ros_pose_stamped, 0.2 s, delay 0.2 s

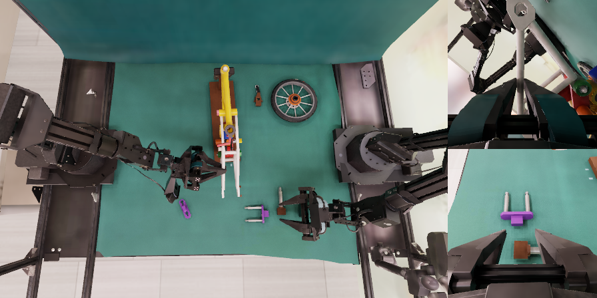R -185 -172 52, 0 81 -58, 100 1 1, 38. L -64 19 149, -12 -98 -18, 70 4 -71, 7. Camera -150 25 793, 22 -2 -97, 0 -100 2
right_pose: {position: {x: -0.1847, y: -0.1722, z: 0.0520}, orientation: {x: -0.625, y: -0.632, z: -0.325, w: 0.322}}
right_gripper: {position: 0.0379}
left_pose: {position: {x: -0.0640, y: 0.0190, z: 0.1492}, orientation: {x: 0.329, y: 0.694, z: -0.608, w: 0.201}}
left_gripper: {position: 0.0067}

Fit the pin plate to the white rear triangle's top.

right_pose: {position: {x: -0.1901, y: -0.1716, z: 0.0539}, orientation: {x: -0.623, y: -0.634, z: -0.321, w: 0.327}}
right_gripper: {position: 0.0383}
left_pose: {position: {x: -0.0639, y: 0.0189, z: 0.1495}, orientation: {x: 0.329, y: 0.694, z: -0.608, w: 0.201}}
left_gripper: {position: 0.0000}
